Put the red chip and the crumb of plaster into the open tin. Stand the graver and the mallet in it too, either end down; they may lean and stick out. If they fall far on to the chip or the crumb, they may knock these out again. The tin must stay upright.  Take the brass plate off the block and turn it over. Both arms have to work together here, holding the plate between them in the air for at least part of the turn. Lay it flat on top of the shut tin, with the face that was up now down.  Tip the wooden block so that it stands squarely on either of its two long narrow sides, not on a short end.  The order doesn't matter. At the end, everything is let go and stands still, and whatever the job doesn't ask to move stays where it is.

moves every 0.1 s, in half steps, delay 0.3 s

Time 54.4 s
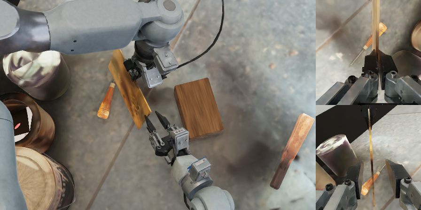C576 R500763308451529582586530541037e569726163 L487765335473595487414470459003e428655318

R559528500490520495500 L444474528500514506498e496436499
R560530508490522495505 L435470532501514508498
R561532510489524493500 L435474532501514508498
R558534509489524493505 L435476527500514511498e495446493
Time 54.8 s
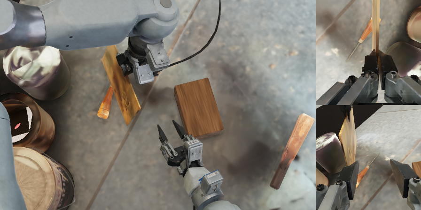C576 R512766305461535585591528530047e570722157 L478761339468594490412467467003e427649318

R558534509491522493500 L437476525499516509498e502438493
R561538506489522493505 L434476528499518509498
R563540503489522493500 L427478528501516510498
R562538501489520493505 L428484524500518511498
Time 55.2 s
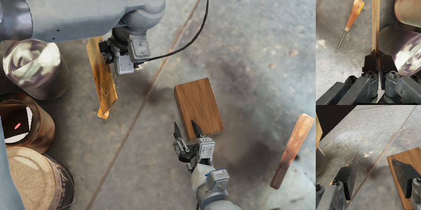C576 R525772308478543588596525512051e565722156 L466756345462592494410461478003e424641317

R563540499489520493500 L431486521498520511498e503446490
R564536496492518494505 L428490519500520513498e511440490
R562536495492516494500 L423488521501522515498
R565538492492516494500 L419496518499524515498
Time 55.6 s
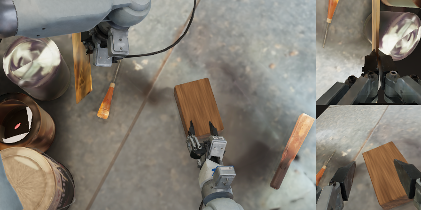C576 R538779309493550586598520496056e561724156 L453753351455589501411455492003e421635315

R563536492492516496500e509502507 L421502511498524513498
R566534489492516496505e517500507 L420506509498526513498e499466490
R565532492494512494500 L420508507497526516498e503464490
R564530488494512496505 L415506507498526518498
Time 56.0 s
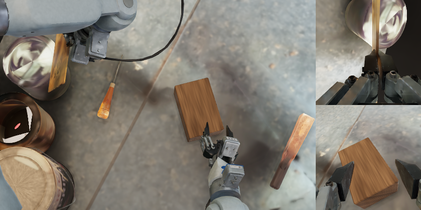C576 R551786307505554584597517483059e560724156 L439752356447584512416446508003e420629314

R567530486494512496500 L415508507497526516498
R567530485494510496500 L428522500497522514498
R567532480494510496500 L438532499498516511498e503502501
R567530480497510497505 L468546488499506509498e528512513
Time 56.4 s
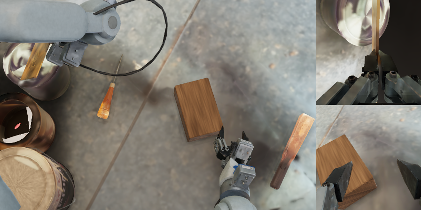C576 R563791305514557581596513474065e562724157 L426754360443578524426438526003e418627313

R565532481497510497505 L488548483499498509498
R566534476495508498505 L507544483501496508498
R564532477495508498500 L508538487503496509498
R567530478494508496500 L513548478501496508497
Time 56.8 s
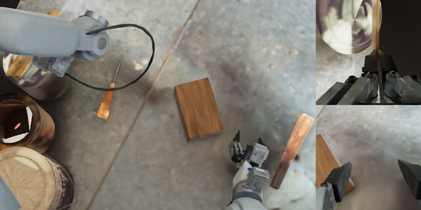C576 R577796302521559578594510467068e564723157 L422762359441575529432434532003e420631314

R563532480495508498500 L512554474500496506497
R566530483497510497505 L508558474501496508500
R568528482497510497505 L504558475500494511494e569546514
R565530481495508498505 L500560477499494509500e571546509
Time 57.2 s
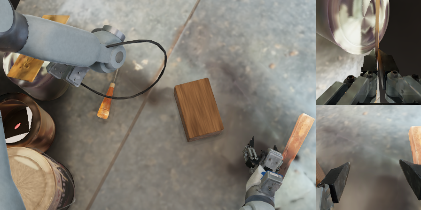C576 R589802297526561575592507462070e566723157 L426769359436569533437428529006e431639318

R563528482494508496500 L494552483501496508500
R543518489497506497500 L485534488500496506500
R533514490497504499500 L481526490499496504500
R535514492497504499500 L483524493499496504500
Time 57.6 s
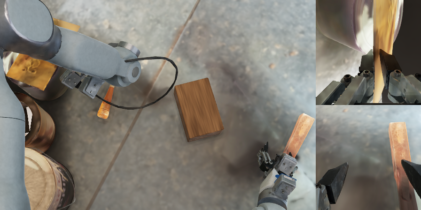C576 R602808294532563571590504456076e567723158 L430779356432564535442423527010e441648320

R537514491499506498500 L484526491499496504506e532518499
R529512492 L483522493499496504500e529514498
R515510495 L481512494
R514508497497502499500 L482508496499496504514
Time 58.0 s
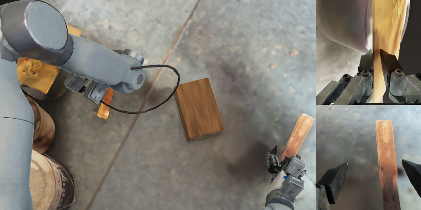C576 R608810292535563569588502453076e568723159 L431783356430562535444422526011e446654320

R515506499 L482510498501496504500
R516506498 L483512500501496504496
R518508496500502500500 L482508502501496504490
R518508496 L483510500499496504492
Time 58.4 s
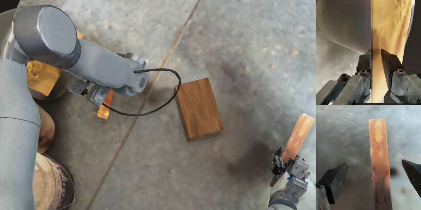C576 R611812291536563568588502452076e569724159 L431787355429561535445421526023e449657320

R514506497497502499500 L483508500
R510504499 L483506500499498503526
R504500501 L484502497500498500526
L484502497500498500519
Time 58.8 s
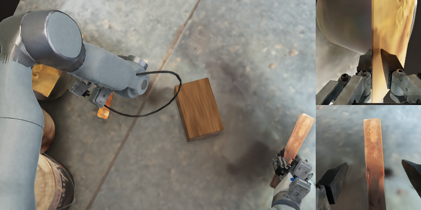C576 R614813290537564567587501451076e569724160 L431788355428559535446420525013e450660320

L484500497498496501506
L483500500
L483500500
L490498501
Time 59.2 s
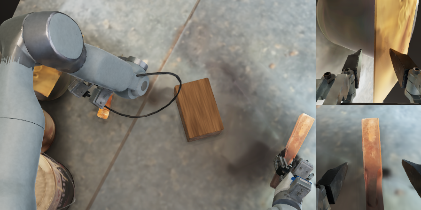C576 R614813290537564567587501451076e569724160 L431789355428559535446420525039e451660320

L496498499
hold
hold
hold
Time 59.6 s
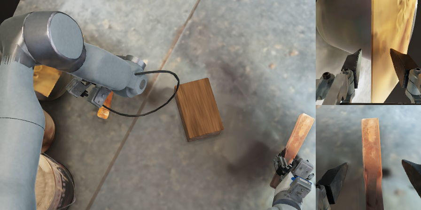C576 R614813290537564567587501451076e569724160 L429789355427559534446420525039e451660320

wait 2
L513488493
L528478488
L549472482501502496500
L560472478503502490500
L565490479505504479514
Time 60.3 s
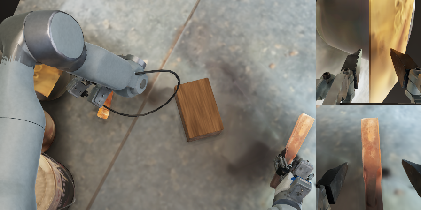C576 R614813290537564567587501451076e569724160 L431786354427559534446419525039e452658320

L564508483506504468514
L556526478506504464518
L554534474506504464511
L544548463505506466510
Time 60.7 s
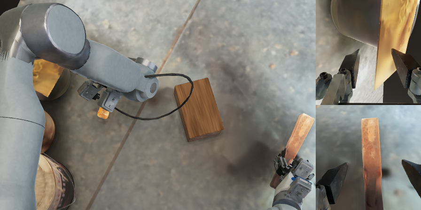C576 R614813290537564567587501451076e569724160 L443784351436567537436427523050e451653320

L538552463506504468505
L529560456504504471500
L525560457504504471500e460544495
L517562453503502473500e461550493
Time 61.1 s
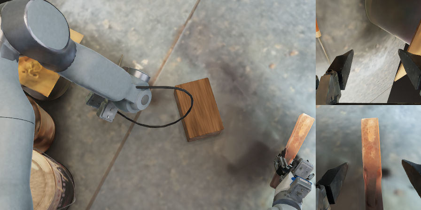C576 R614813290537564567587501451076e569724160 L453793346456579544420444521064e444654320

L516560456502502476500
L513538470501502485500
L506530476502502489500
L510530480504502488500
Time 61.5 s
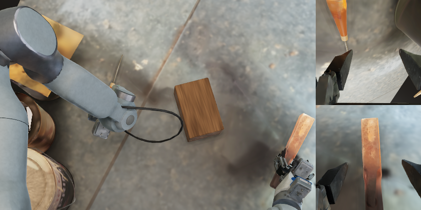C576 R614813290537564567587501451076e569724160 L458805340474584548411460521064e438661319

L505534473500500489500
L503526480501500491500
L503516490502500493500
L503514490500502494500e474520492
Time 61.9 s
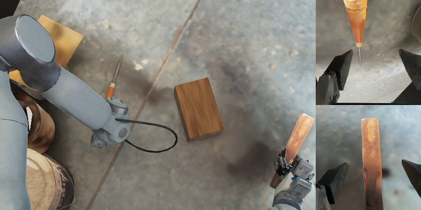C576 R614813290537564567587501451076e569724160 L460811335481585550408467521064e436666318

L502514493e471522491
L500516489501498496500
L507514491502500493500
L506514492502500493500
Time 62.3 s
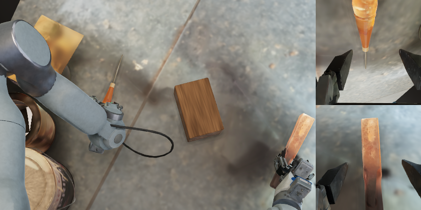C576 R614813290537564567587501451076e569724160 L460814334485585550407471522064e433670317

L504510492
L501506496e481512494
Le481508494
hold
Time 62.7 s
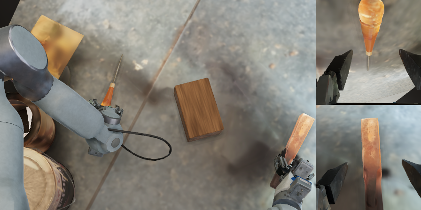C576 R614813290537564567587501451076e569724160 L462816332488585551406474522064e431673316

hold
hold
hold
L499518503
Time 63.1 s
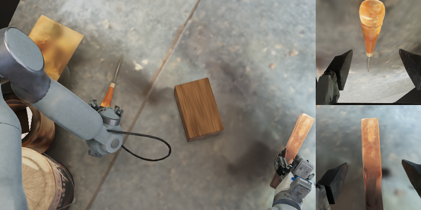C576 R614813290538564567587501451076e569724160 L462816332489585551406474522064e429675315

L496534506499502498500
L495552510500504500490
L493560515500504500490
L493556517500502500488e493548481
L491546522503500501493e489542481
L495526515502498499460
